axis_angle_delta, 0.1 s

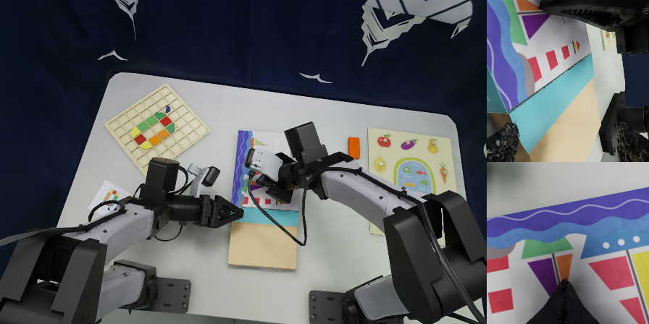R 270 -8 48, 13 57 -81, 98 -22 0, 0. L 184 54 68, 12 -89 -44, -26 -45 85, 70. Camera -13 22 793, 41 2 -91, 8 -100 1

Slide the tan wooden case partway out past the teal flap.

right position: -0.4 -0.9 -1.3; rotation: -0.72 0.63 -0.28 3.3
left position: -0.7 0.5 -0.1; rotation: -0.43 0.89 -0.16 4.7
